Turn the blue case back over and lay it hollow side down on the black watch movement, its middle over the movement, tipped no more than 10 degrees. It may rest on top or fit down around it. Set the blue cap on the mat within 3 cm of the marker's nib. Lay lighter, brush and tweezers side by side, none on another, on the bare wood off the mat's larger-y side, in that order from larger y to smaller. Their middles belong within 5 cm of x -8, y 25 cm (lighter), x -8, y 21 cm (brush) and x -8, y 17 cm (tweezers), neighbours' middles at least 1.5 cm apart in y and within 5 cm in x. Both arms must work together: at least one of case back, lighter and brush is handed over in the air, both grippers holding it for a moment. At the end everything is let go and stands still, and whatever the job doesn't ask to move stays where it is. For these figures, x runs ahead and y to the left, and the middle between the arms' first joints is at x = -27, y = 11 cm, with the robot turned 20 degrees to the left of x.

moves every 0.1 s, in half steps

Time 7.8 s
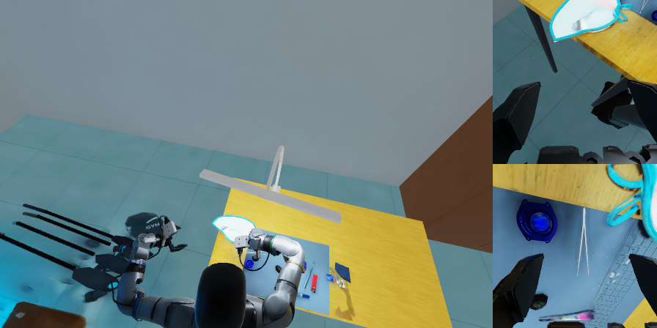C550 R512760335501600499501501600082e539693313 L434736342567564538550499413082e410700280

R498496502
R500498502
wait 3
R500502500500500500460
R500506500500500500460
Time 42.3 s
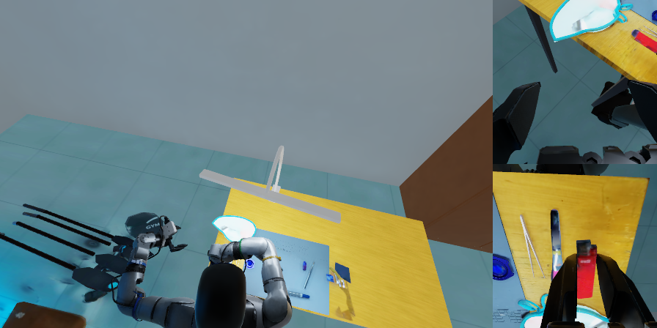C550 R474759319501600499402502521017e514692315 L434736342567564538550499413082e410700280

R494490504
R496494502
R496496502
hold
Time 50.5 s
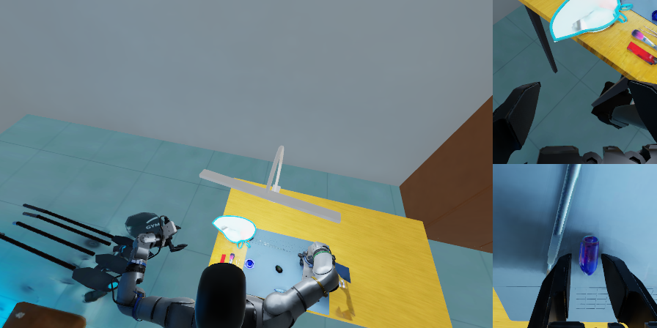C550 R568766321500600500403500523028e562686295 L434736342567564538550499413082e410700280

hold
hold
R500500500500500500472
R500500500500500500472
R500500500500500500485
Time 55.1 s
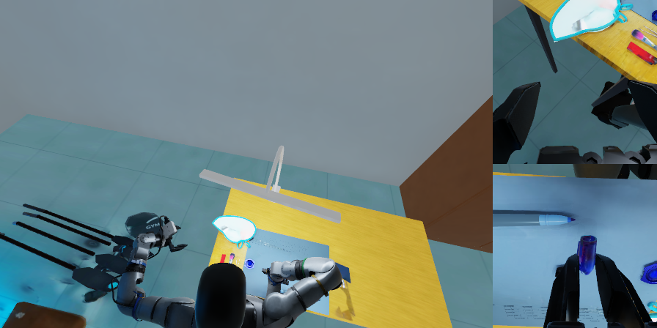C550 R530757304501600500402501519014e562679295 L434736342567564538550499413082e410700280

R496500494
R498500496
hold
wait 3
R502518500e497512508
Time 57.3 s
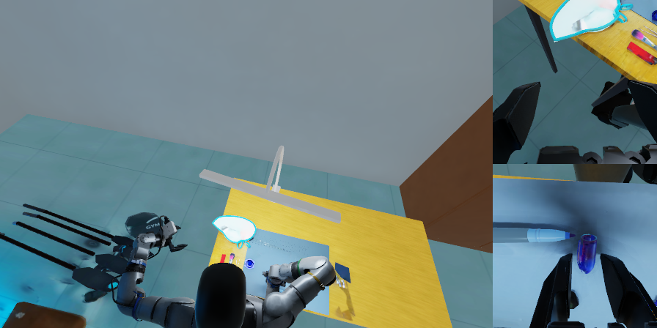C550 R530766303501600500402501518027e560686298 L434736342567564538550499413082e410700280

hold
hold
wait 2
R498486500
R498472500
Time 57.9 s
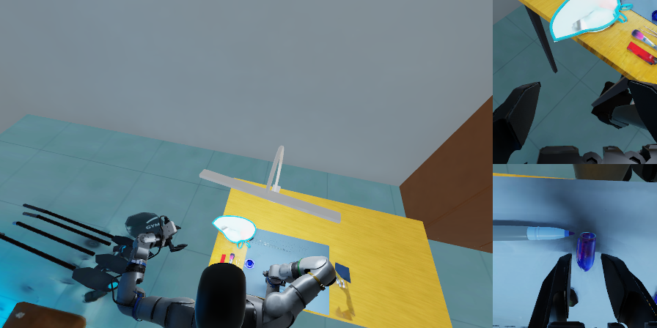C550 R530765303501600500402501518028e560684298 L434736342567564538550499413082e410700280

R498446498
R498426494
R496446494
R493476488
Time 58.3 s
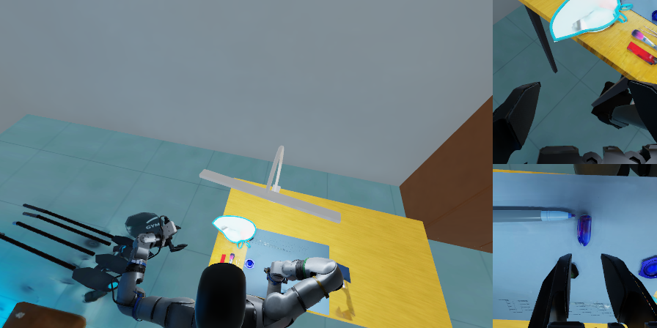C550 R530755304501600501402501519028e562678294 L434736342567564538550499413082e410700280

R495498490
R498500496
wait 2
R500500500500502500500e500500500
R502500506500508500500e500502500
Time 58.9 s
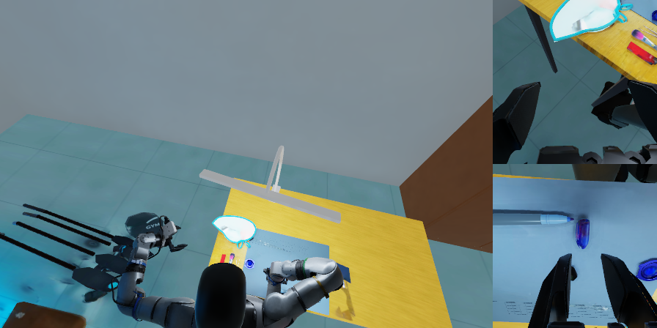C550 R529755303500600500402500519028e562678294 L434736342567564538550499413082e410700280

R507500514500518498500e500502500
R513500521500528496500e502504500
R520500531500538494500e502504498
R522500535499546492500e502504498
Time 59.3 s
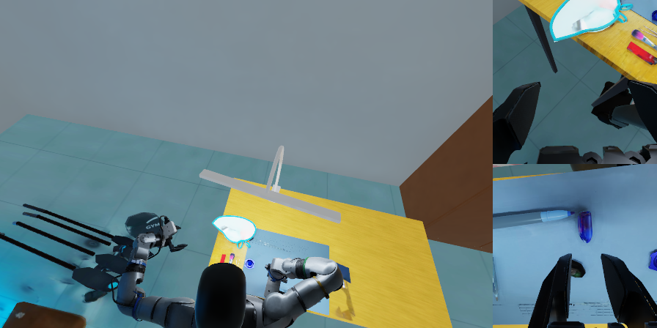C550 R532755306503600498406503534028e562678294 L434736342567564538550499413082e410700280

R527496540499554492500e502504500
R527494542498560494500e502504498
R527492540496566496500e502504498
R527490538492574497500e502506498
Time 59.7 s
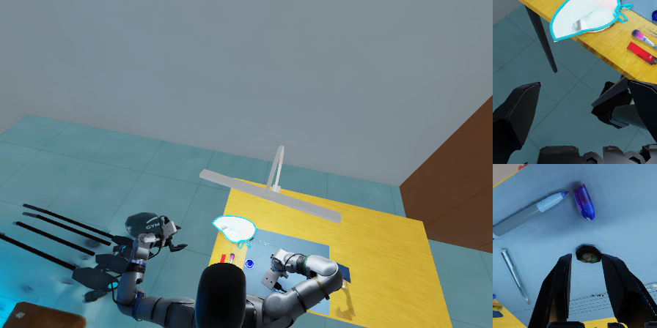C550 R536754311505600493424508564028e563679293 L434736342567564538550499413082e410700280

R523484537490578501500e502506498
R516480535488582505500e504506496
R510476531485584509500e504506496
R502470530483586513500e504506496
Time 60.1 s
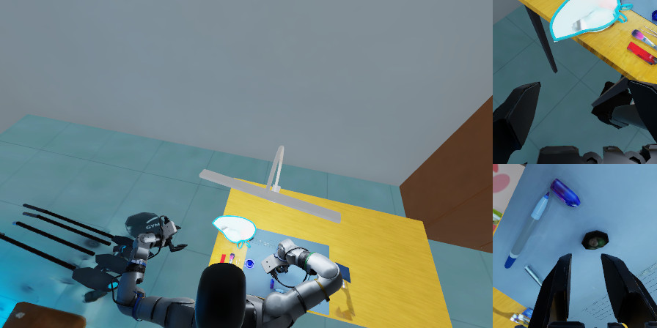C550 R539752314497598482462515591028e563681293 L434736342567564538550499413082e410700280

R492464529479586521500e504504496
R482460525476586528500e504504496
R474452528476584534500e504504496
R466444530475580538500e504504496
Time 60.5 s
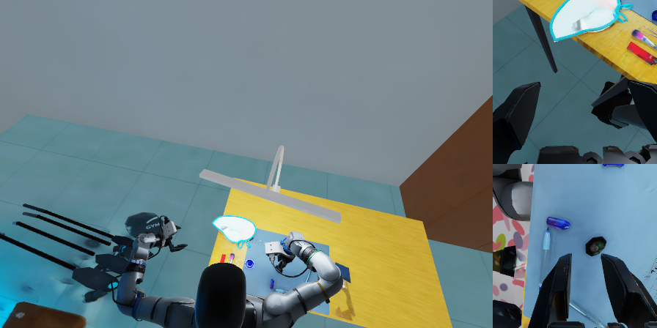C550 R535746316471592474506529595028e564682292 L434736342567564538550499413082e410700280

R460436533475574544500e504504496
R458426537475570550500e504502496
R457418541478564554500e504502494
R459412543480558556500e504502494
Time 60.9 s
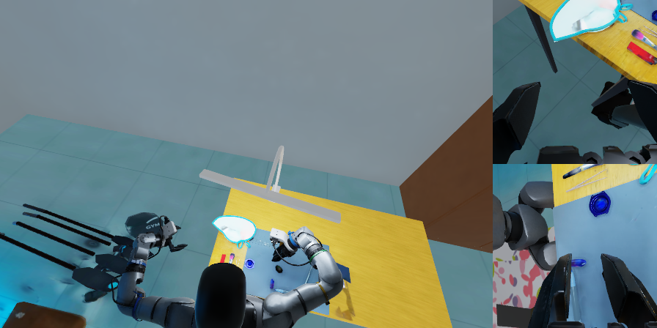C550 R528735320437575477530550581028e564683291 L434736342567564538550499413082e410700280

R465408544482552555500e504502494
R471404544486546557500e504502494
R479406542490538553500e504502494
R484410537491532551500e502500496
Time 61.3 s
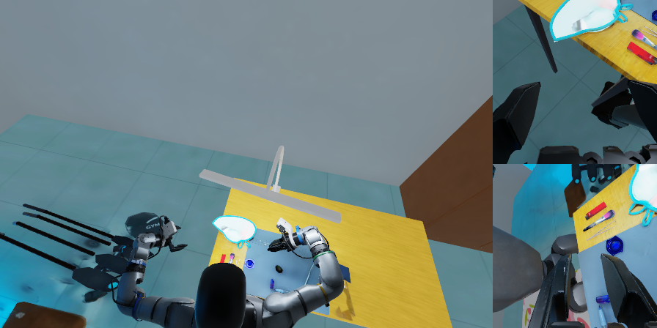C550 R522721326413549489531568566028e565684290 L434736342567564538550499413082e410700280

R492418535495526542500e502500496
R496430528496522536500e502500496
R499442522500516528500e502500496
R501458516501510520500e502498498
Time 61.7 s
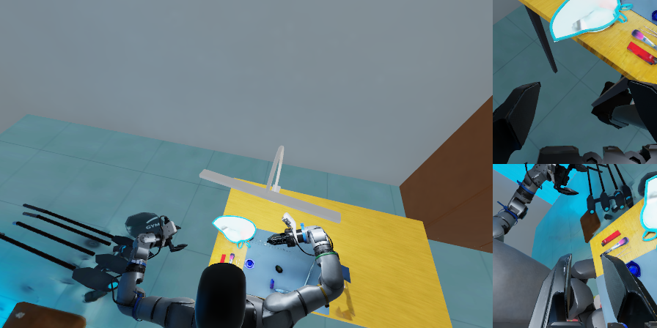C550 R521712329405531498523576560028e565684290 L434736342567564538550499413082e410700280

R503474512503506510500e500498498
R503484508502504504500
R503488508
R503488508
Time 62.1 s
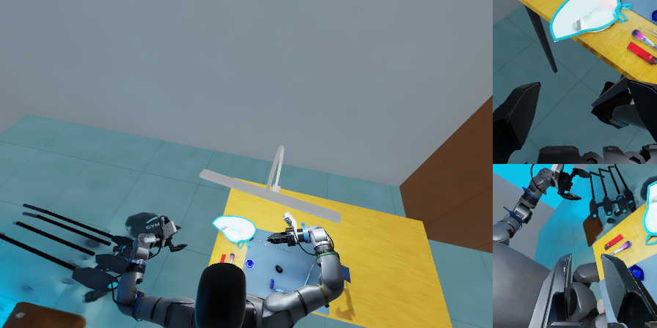C550 R521710330404529499522577559028e565684290 L434736342567564538550499413082e410700280

R503488508
R500492506
R500494504
R500496502
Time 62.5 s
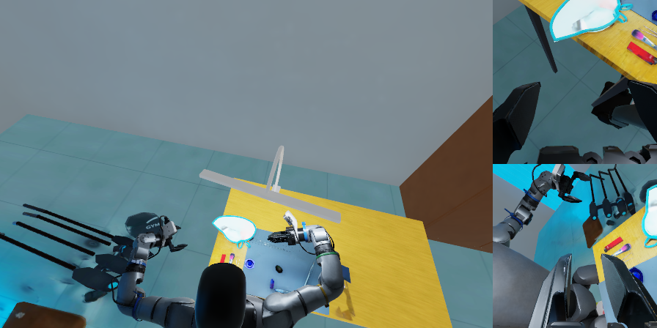C550 R521709330404528500522577560028e565684290 L434736342567564538550499413082e410701280

hold
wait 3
L504502502500502500500e502502504
L516512503500508500500e505510510
L536526502500516500500e509520517
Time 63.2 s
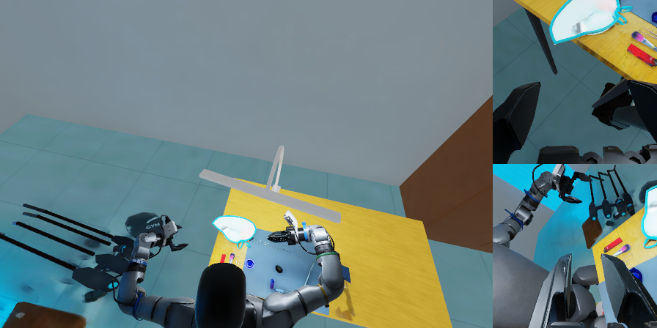C550 R521709331404528500523577560028e565684290 L436736343568563537548499412082e411702282

L562542500500528502500e516530527
L586550496502538504500e525534536
L610554493504550506500e533536548
L629556485507562510500e544536557
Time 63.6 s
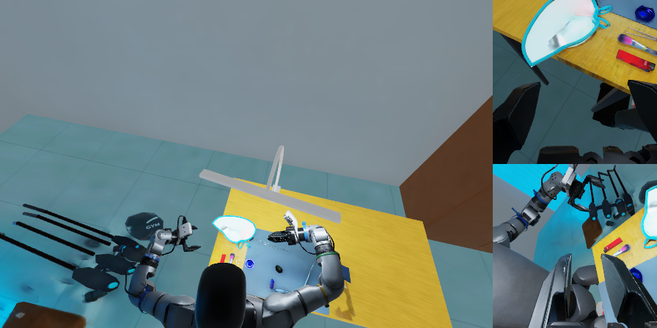C550 R521709331404528500523577560028e565684290 L453743343575563522526502403082e416707288

L647554476511574513500e555532566
L656552461517584519500e565524570
L657544449524594524500e575514571
L646540438532600530500e583502571
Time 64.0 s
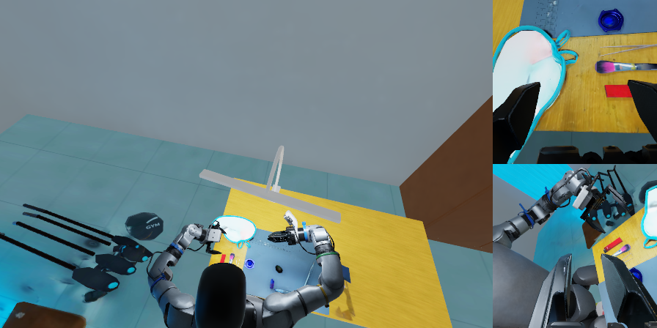C550 R521709331404528500523577560028e565684290 L481749338572569492475515404082e428711301

L633538429538606533500e591492566
L607538427543608539500e592480560
L587534430547608541500e596472552
L556536442551604545500e593466540
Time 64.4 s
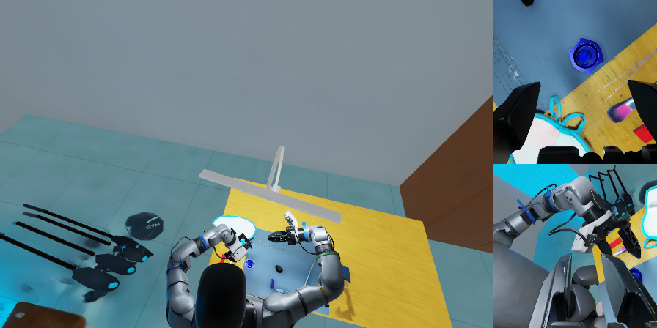C550 R521709331404528500523577560028e565684290 L501754326544586475420525446082e444707311

L535536454551598545500e586464528
L518530471551590543500e579464519
L505524486547578541500e569466511
L498518496540564535500e559470506
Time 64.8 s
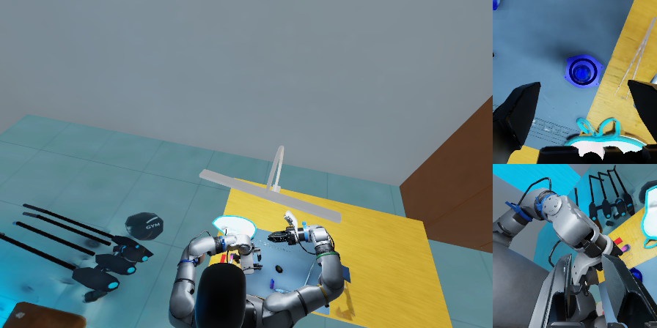C550 R521709331404528500523577560028e565684290 L505757322512599488401512499082e457701315

L492514505532548528500e544476501
L494508504521530519500e528484500
L496504504513516511500e514492499
L500502502506508506500
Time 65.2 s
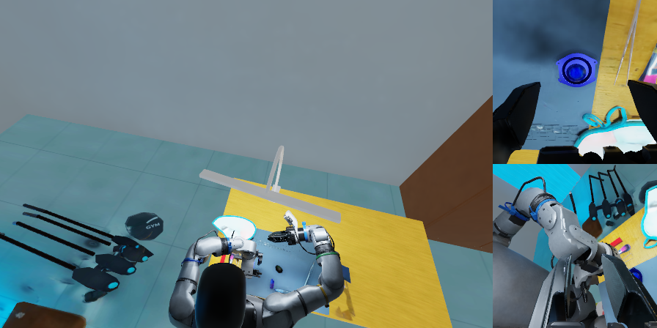C550 R521709331404528500523577560028e565684290 L504759322501600498401501516082e462699315

L500500502504504502500
hold
hold
hold
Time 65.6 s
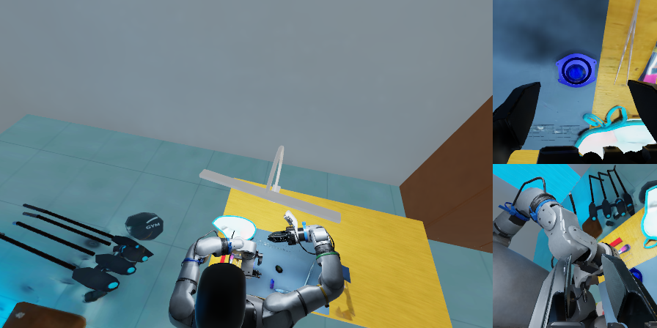C550 R521709331404528500523577560028e565684290 L504759322501600498402501517082e462699315

hold
hold
hold
hold
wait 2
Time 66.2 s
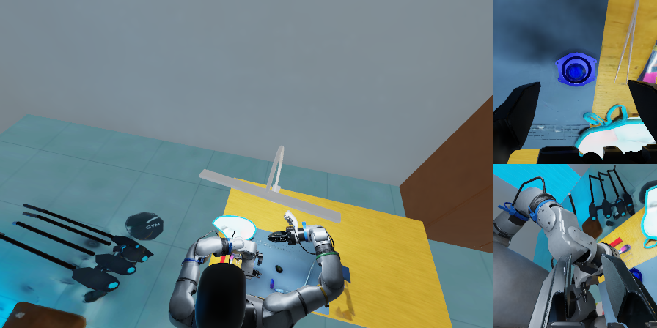C550 R521709331404528500523577560028e565684290 L504759322500600499402500518082e462699315

R500500500500500500531 L502502500500500500476
R500500500500500500531 L504506500500498500476
R500500500500500500518 L502508500500498500487
L502510498
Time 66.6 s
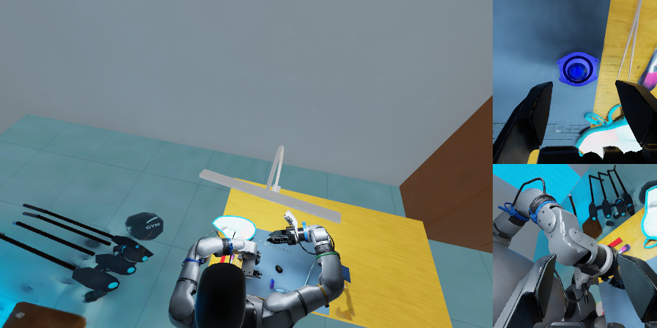C550 R521709331404528500523577560058e565684290 L504759322500600500402500518059e463699315

L502510496498498500500
L502510496
L504510496498496500500
L504512496
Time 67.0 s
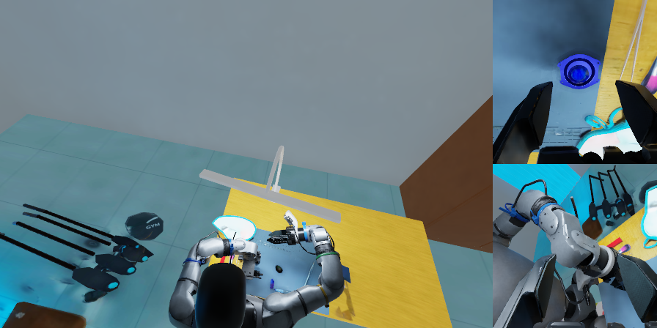C550 R521709331404528500523577560058e565684290 L505760322500600499401500517059e463700315

L502512498
L502510498500496500500
L502510498
L502512496
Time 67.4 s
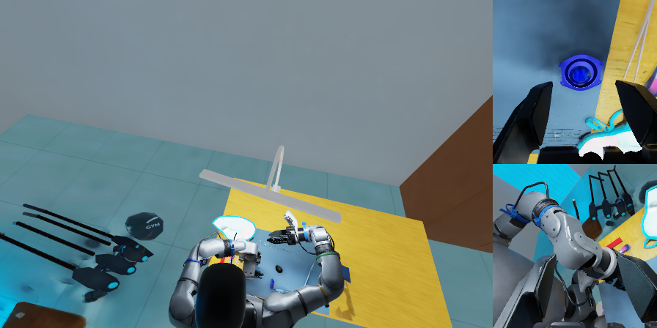C550 R521709331404528500523577560058e565684290 L505762322499600500401499515059e464701314

L502512496
L502512496
L500510496
L500510496
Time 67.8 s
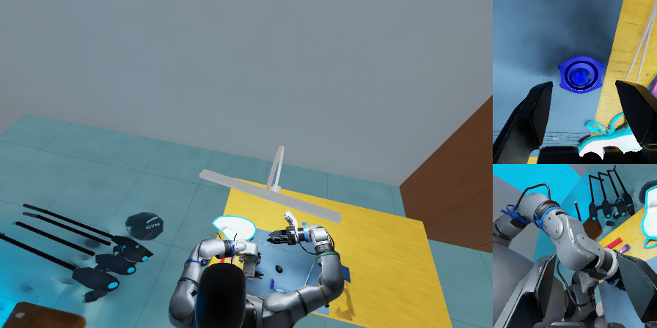C550 R521709331404528500523577560058e565684290 L505763322499600500401499514059e464701314

L500512496
L500512498
L500512498
L500510496
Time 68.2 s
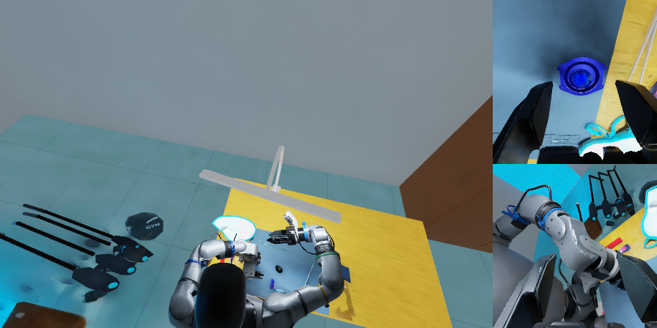C550 R521709331404528500523577560058e565684290 L505764323499600500401499513059e465702314

L500510496
L500510496
L498510496
L498510496
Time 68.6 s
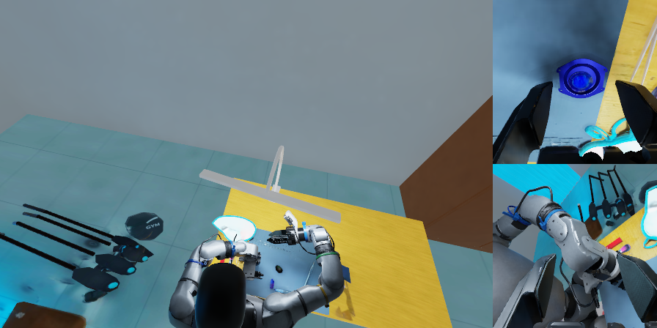C550 R521709331404528500523577560058e565684290 L505766323499600500401499513059e465703313

L500510496
L500510496
L500510496
L500508496
